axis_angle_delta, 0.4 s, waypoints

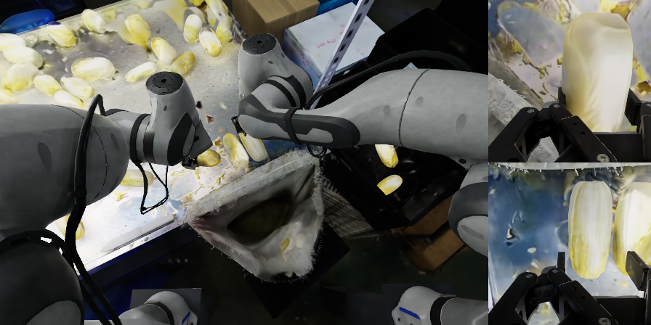R 547 102 117, 0 0 -100, -43 90 0, 63. L 456 281 112, 0 -1 -100, 99 -15 0, 57. Camera 132 140 830, 38 -1 -92, -2 -100 0

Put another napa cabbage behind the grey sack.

right position: -0.1 -0.1 0.1; rotation: 0.04 0.94 0.35 0.3; gripper: 6.3
left position: -0.1 0.1 0.1; rotation: 0.25 0.94 -0.23 0.2; gripper: 1.7
